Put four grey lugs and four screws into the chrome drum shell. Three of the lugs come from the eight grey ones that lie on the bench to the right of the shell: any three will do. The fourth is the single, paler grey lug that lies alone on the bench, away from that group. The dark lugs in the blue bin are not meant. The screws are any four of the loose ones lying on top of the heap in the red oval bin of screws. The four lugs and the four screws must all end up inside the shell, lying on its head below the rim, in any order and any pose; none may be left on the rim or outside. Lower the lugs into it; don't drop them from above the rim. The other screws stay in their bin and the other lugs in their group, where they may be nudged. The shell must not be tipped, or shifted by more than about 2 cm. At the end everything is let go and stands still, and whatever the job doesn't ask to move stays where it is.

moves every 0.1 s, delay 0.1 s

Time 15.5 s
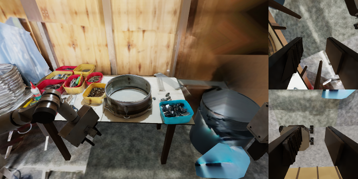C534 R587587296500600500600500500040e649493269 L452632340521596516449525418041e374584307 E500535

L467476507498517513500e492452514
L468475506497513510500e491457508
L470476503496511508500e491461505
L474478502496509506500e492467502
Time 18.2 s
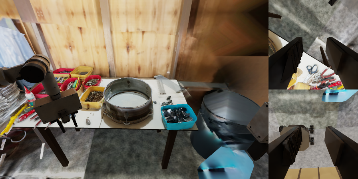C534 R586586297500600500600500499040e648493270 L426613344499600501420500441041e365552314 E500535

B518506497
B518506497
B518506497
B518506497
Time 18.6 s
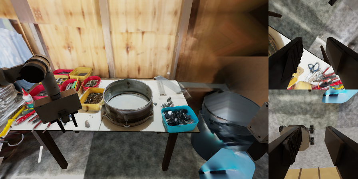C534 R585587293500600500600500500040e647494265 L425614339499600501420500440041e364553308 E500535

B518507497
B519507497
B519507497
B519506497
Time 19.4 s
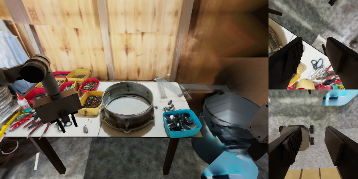C535 R584589295500600500600500500040e646495267 L424615341499600501420500440041e363554310 E500535

B518507497
B518507497
B518506497
B518506497
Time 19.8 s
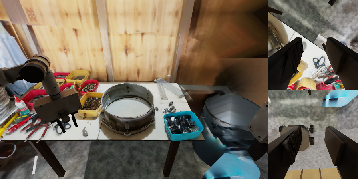C535 R586587298500600500600500500040e648493271 L426613343499600501420500440041e365552313 E500535

B518506497
B518506497
B518507497
B518507497
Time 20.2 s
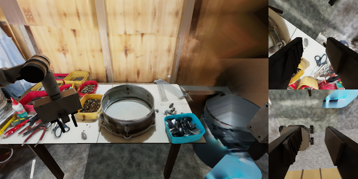C535 R587586297500600500600500499040e649492269 L427612344499600501419500441041e366551314 E500535

B518507497
B519506497
B519506497
B519506497
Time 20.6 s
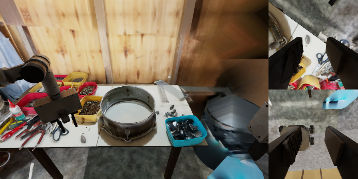C534 R587587299500600500600500500040e649493271 L427614345499600501420500440041e366552314 E500535

B518506497
B518507497
B518507497
B518507497
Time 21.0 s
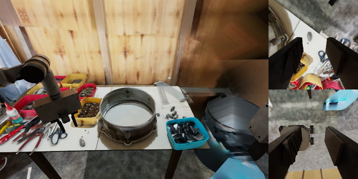C535 R587589297500600500600500499040e649495269 L427615343499600501420500440041e366554313 E500535

B518506497
B518506497
B518506497
B518506497
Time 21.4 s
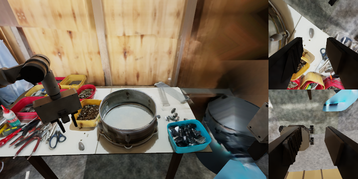C534 R587588299500600500600500500040e649494272 L427614344499600501420500440041e366553313 E500535

B518507497
B518507497
B514505498
B509503498
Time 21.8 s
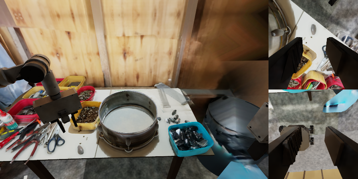C534 R584588297500600500600500500040e646495269 L424615342499600501420500440041e363554312 E500535

hold
hold
hold
hold
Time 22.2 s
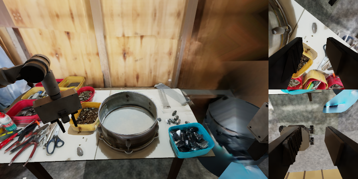C535 R588587296500600500600500500040e650494269 L427614342499600501420500440041e366554311 E500535

hold
L501512501e500504500
L504539502500498500500e501514500
L505567499500497501500e502525499
L503581493e501530497
L502575486e500528496
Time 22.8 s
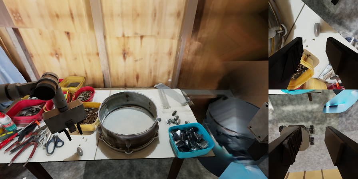C535 R588587296500600500600500500040e650494269 L429634342500600502422501438041e366559311 E500535

L500550487498500500500e499519496
L498520493e499508498
L499504498
hold
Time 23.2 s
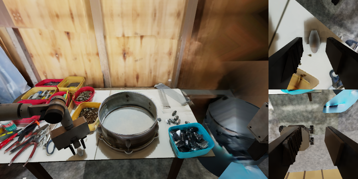C535 R588587296500600500600500500040e650494269 L430651338499600500421499438041e367567310 E500534

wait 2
L499506501
L498512502
L498514502
L499509501500499500500
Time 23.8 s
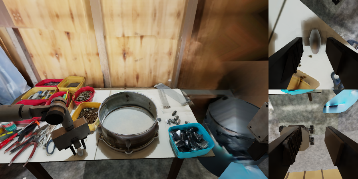C535 R588587296500600500600500500040e650494269 L429654339500600500422500438041e367568309 E500534

L499507499
L499509499
L499506500500500500460
L500502500500500500460
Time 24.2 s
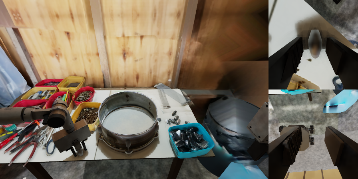C535 R588587296500600500600500500040e650494269 L429657339500600500422500438032e367569309 E500534

L500500500500500500478
L500500500500500500478
L500500500500500500478
L500478499
L501455499
L508448499
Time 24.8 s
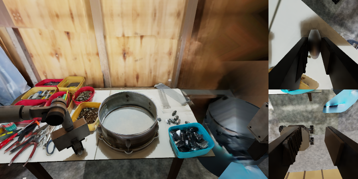C535 R588587296500600500600500500040e650494269 L429652339499600500422499438022e367567310 E500535

L512449496501498499490
L520453490
L527458486501498500490
L534463481
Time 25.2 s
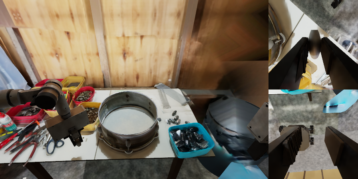C535 R588587296500600500600500500040e650494269 L435631336499600501424500435022e369559312 E500535

L537469479500498499490
L538471478
L538472477500499500490
L538472477501498500490
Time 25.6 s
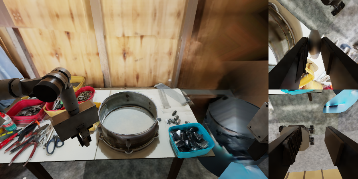C535 R588587296500600500600500500040e650494269 L450617326500600500426500432022e382553317 E500535

L539472477501498500490
L539472477
L539471477500499499490
L522484487
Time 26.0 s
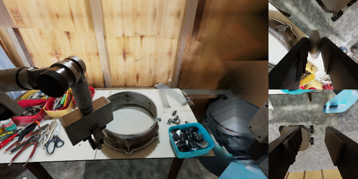C535 R588587296500600500600500500040e650494269 L467605316500600501429500430022e397546319 E500535

L505496497
hold
hold
hold
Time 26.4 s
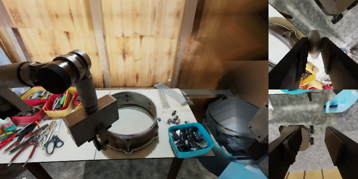C535 R588587296500600500600500500040e650494269 L471602314500600501429501430022e402543319 E500535

B506501500
B511501500
B516501500
B518501500
B519501500
B519501500
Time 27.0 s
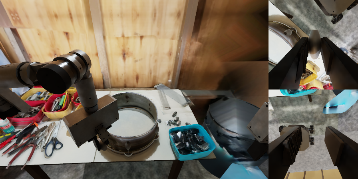C534 R585586301500600500600500499040e647492273 L468600318500600501429501430022e400541324 E500535

B519500500
B519500500
B519499500
B519499500
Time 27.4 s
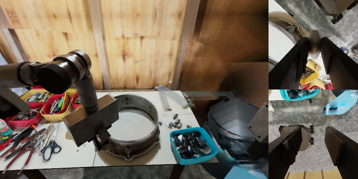C535 R587588296500600500600500500040e649494269 L470603314500600501429501430022e402544319 E500535

B519499500
B519499500
B519499500
B519499500
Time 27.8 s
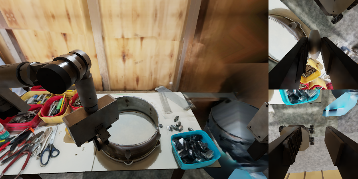C535 R587587298500600500600500500040e649493271 L470602315500600501429501429022e402543320 E500535

B519499500
B519500500
B519500500
B519500500
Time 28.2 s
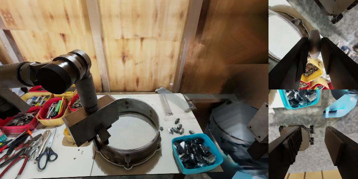C534 R586590300500600500600500500040e648496273 L469605318500600501429501430022e400545323 E500535

B519499500
B519499500
B519499500
B519499500
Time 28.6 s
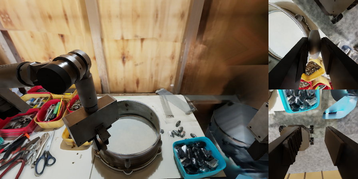C535 R587588295500600500600500499040e649495267 L471603313500600501428501430022e402544319 E500535

B519499500
B519499500
B519499501
B519499500
